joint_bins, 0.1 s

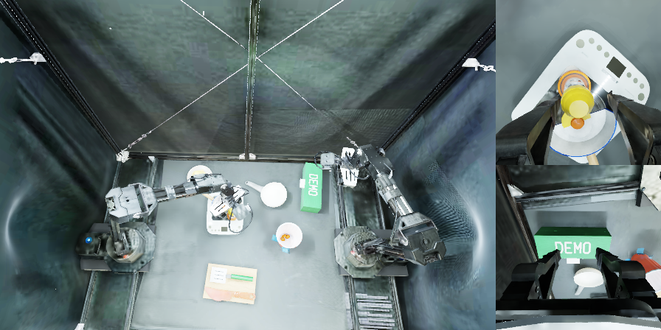R joints -73 -16 24 -174 -80 113, 255 -367 211, 1 10 -99, -99 11 0, 49. L joints 26 18 7 -16 64 78, 138 64 92, -22 -15 -96, -69 72 5, 49. Camera -206 16 1263, 43 -2 -90, 2 -100 3

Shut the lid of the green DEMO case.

128 128 128 128 128 128 208 128 125 123 130 136 125 207
